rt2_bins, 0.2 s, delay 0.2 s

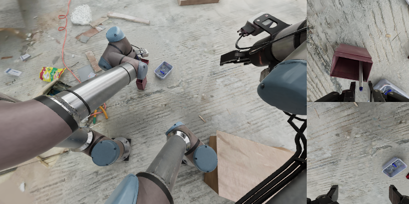R 378 -298 429, 49 -1 -87, -2 100 -2, 87. L 522 107 153, 5 -30 -95, 100 -1 6, 24. Camera 79 -3 754, 34 4 -94, 5 -100 -2

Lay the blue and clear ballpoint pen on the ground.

0 128 128 128 128 128 128 1 128 127 126 128 128 128 186
